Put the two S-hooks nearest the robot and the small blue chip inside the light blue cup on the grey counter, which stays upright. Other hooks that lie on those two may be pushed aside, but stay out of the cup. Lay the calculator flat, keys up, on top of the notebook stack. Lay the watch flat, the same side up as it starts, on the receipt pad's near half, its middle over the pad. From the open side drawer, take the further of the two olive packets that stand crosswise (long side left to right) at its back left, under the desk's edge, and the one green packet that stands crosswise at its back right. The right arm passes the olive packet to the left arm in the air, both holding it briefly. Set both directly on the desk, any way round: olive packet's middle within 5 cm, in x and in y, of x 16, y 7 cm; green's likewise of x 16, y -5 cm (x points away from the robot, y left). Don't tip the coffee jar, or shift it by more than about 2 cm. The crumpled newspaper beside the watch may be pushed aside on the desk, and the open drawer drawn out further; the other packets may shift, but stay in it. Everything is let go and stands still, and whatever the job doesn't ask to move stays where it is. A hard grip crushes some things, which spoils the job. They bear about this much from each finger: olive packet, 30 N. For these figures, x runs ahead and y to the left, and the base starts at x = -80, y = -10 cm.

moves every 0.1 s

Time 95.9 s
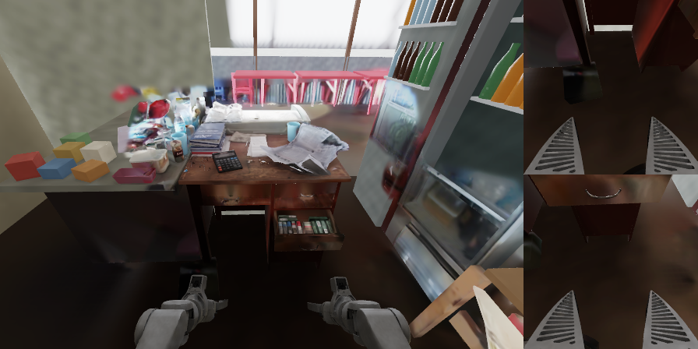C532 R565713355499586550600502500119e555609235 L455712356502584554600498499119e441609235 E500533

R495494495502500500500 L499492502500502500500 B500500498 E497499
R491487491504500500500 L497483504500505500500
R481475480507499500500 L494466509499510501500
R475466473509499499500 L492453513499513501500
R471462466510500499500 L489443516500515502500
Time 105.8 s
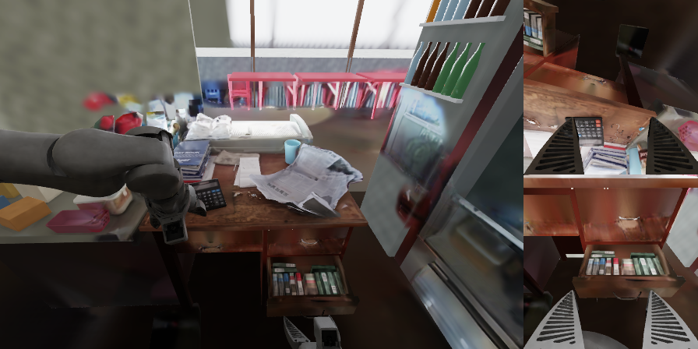C533 R537671324497562578600500503119e552579181 L444609360479584550407500462119e393502281 E500533

B522494500
B522494500
B522494500
B522495501
B522495501
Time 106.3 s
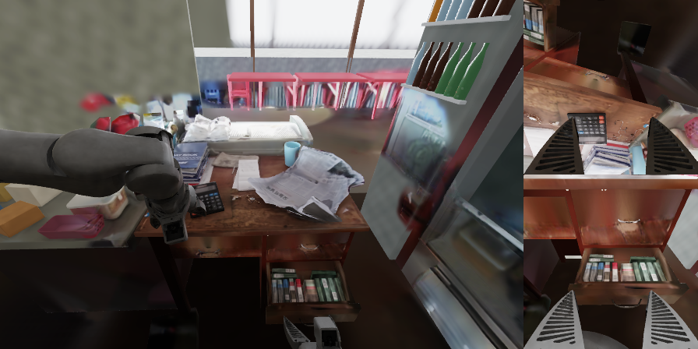C533 R537668327498562578600500502119e550576184 L444606364480584550407500463119e393499286 E500533

B522495500
B522495500
B522495500
B522495500
B522495500
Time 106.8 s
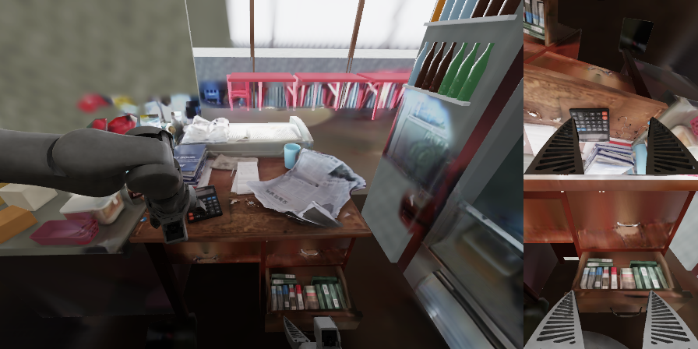C533 R535668327499562578600500501119e545576184 L442606366481584551406500465119e389499289 E500533

B522494500
B522494500
B522494500
B522495500
B522495500
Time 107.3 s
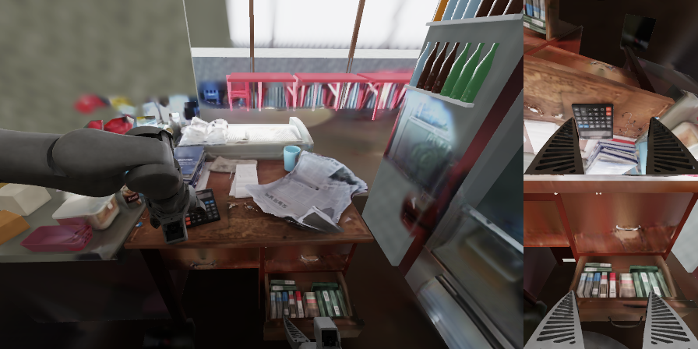C533 R536673323498562578600500502119e549581180 L443611361480584550407500463119e391504283 E500533

B522495500
B522495500
B522495500
B522495500
B522495500
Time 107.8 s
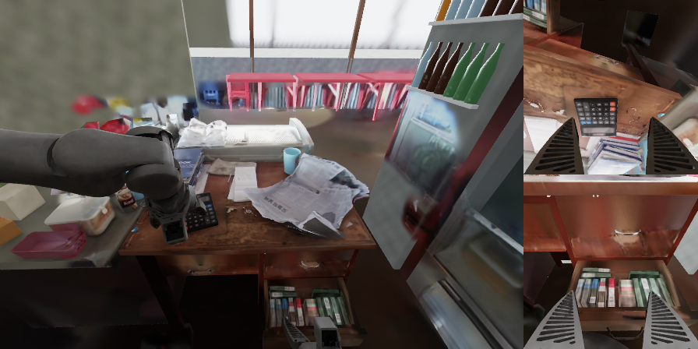C532 R536673323498562578600500502119e548581181 L443611361480584550407500464119e391504283 E500533

B522494500
B522494500
B522494501
B522495500
B522495500
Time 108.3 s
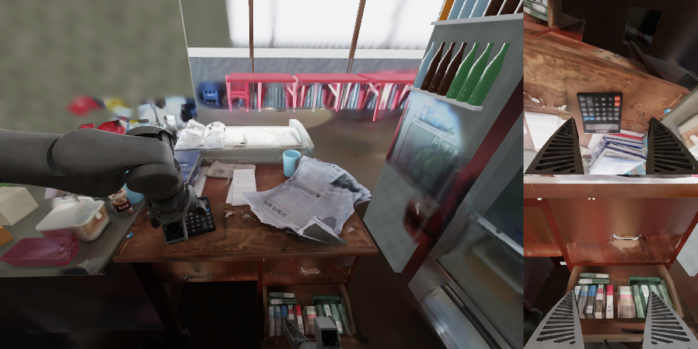C533 R534671328499562578600500501119e545579185 L441609367480584551407500464119e389502289 E500533

B522495500
B522495500
B522495500
B522495501
B522495501
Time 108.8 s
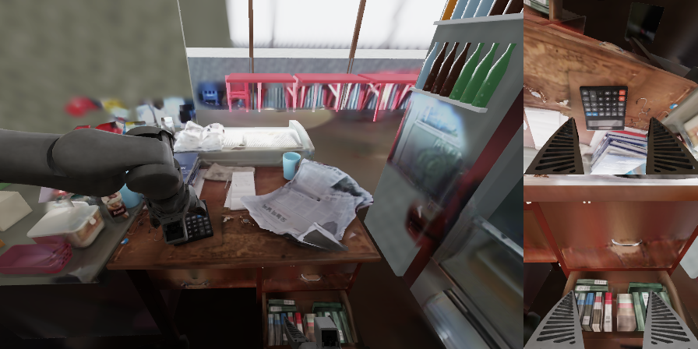C533 R538675322500562578600500499119e546583179 L446613362481584551406500466119e392506285 E500533

B522494500
B522494500
B522494501
B522495500
B522495500
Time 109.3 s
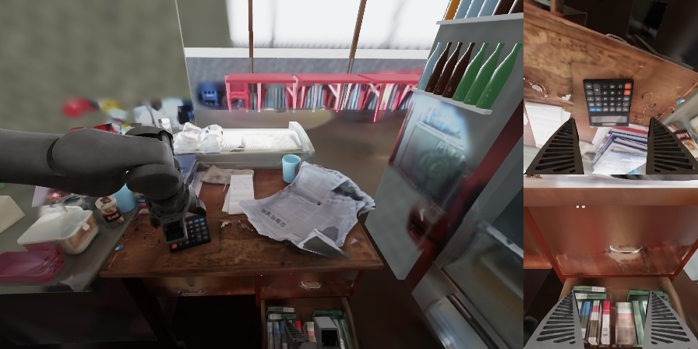C533 R533673324499562578600500502119e544581181 L440611362480584550407500464119e388504285 E500533

B522495500
B522495501
B517495501
B512496500
B507497500
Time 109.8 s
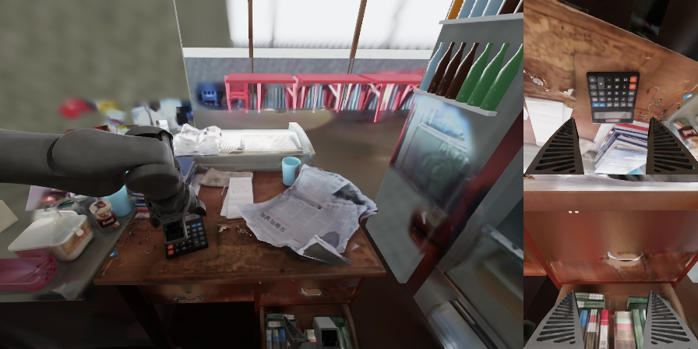C533 R535675324499562578600500502119e547583181 L442612362480584550407500464119e390506284 E500533

hold
hold
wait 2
L499506504
L497512508
L493523514
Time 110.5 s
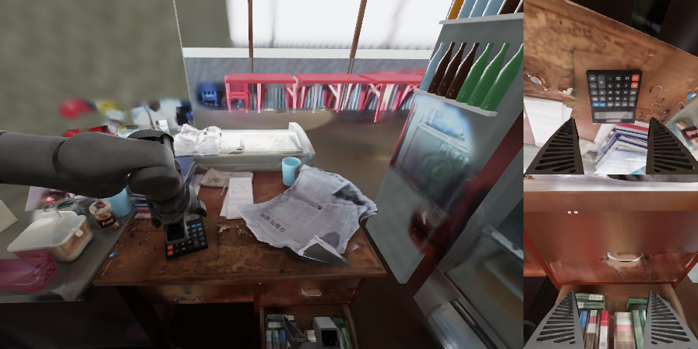C533 R535675324499562578600500502119e547583181 L442615364480584551407500464119e391506286 E500533

L490531518e511498514
L489535518e513498517
L491527524
L493523517
L494520509
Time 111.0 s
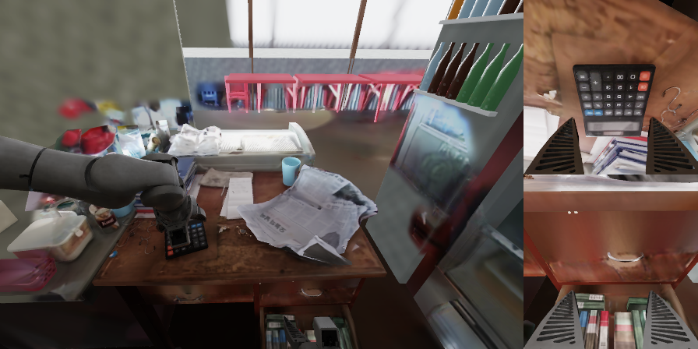C533 R535675324499562578600500502119e547583181 L438629373480584551407500464119e396508293 E500533

L496510505
L498505502e503496502
L499502500e502495501
L500499502
hold
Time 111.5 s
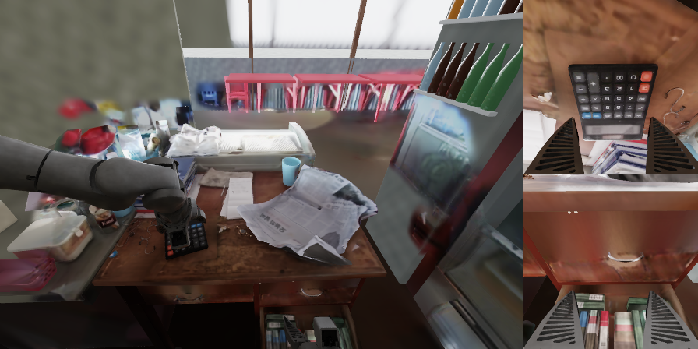C533 R535675324499562578600500502119e547583181 L437631374480584551407500464119e397508294 E500533

hold
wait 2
L499503502
L498505504499500499500
L497507503
L498506502
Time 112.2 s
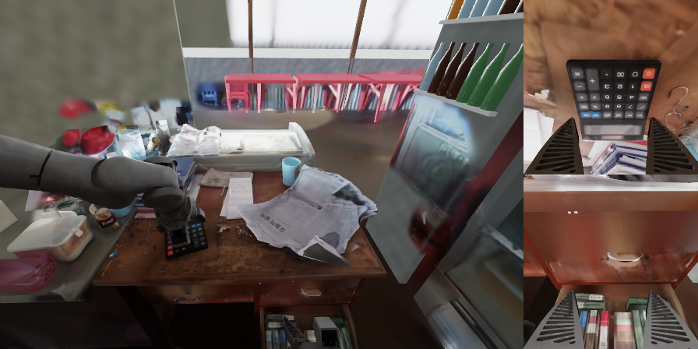C533 R535675324499562578600500502119e547583181 L436632375481584550407501463119e397508294 E500533

L499507501e507496506
L499507501e508495506
L499500504
L500499502
L500499501500500500495
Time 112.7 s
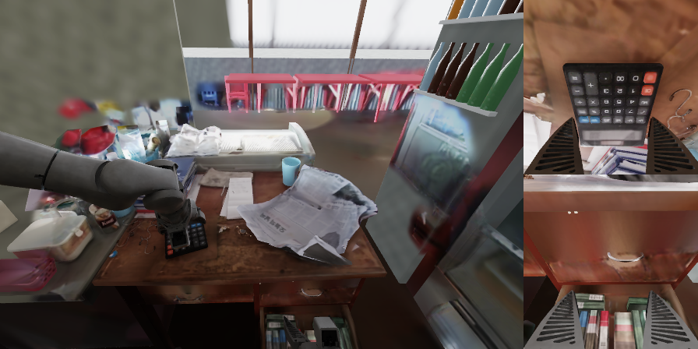C533 R535675324499562578600500502119e547583181 L436634376481585550407500464119e399507296 E500533

L500499500500500500495
L500499500500500500495
L500499500500500500505
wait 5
L500491500
L500481500
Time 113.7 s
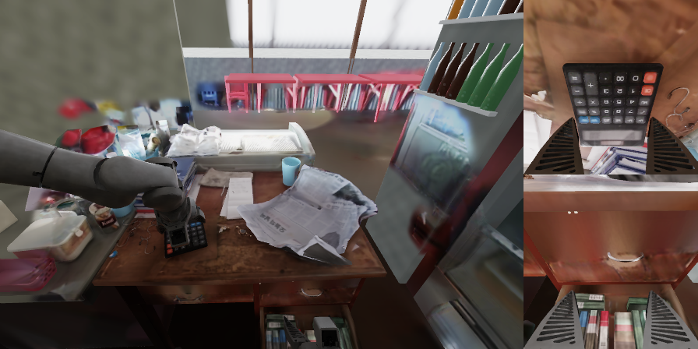C533 R535675324499562578600500502119e547583181 L436632376481585549407500463119e398505294 E500533

L500462500
L501447500
L498438507502502500500
L495437512502503500500e495469472
L484456531501505500500e500477483
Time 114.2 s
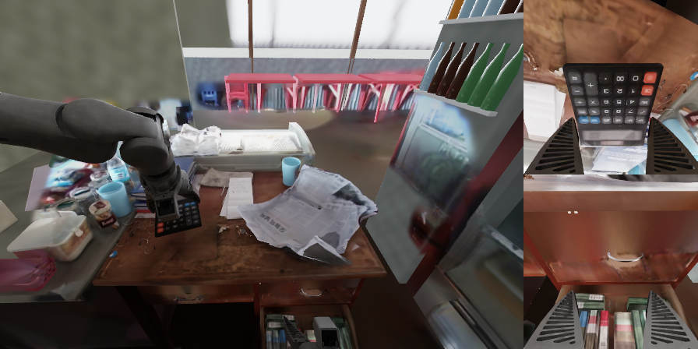C533 R535675324499562578600500502119e547583181 L434609378483585549406500466119e395495285 E500533

L476472551502508500500
L469491555501510501500
L468499556501510501500
L468505554500510501500
L468507553499510501500
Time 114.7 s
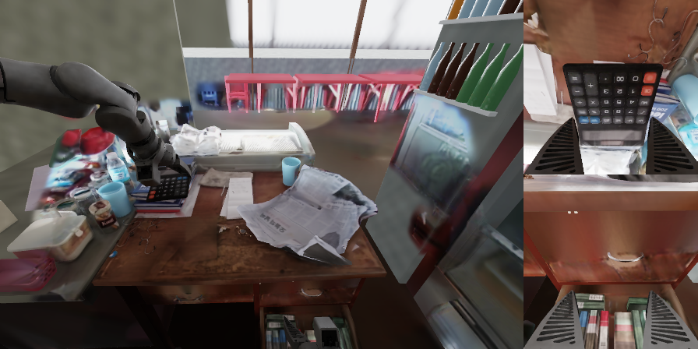C533 R535675324499562578600500502119e547583181 L421604406493584554401502483119e401493290 E500533

L468508552499510502500
L468509553499510502500
L471511548499509501500
L473512544499508501500e542532542
L483517527499505502500
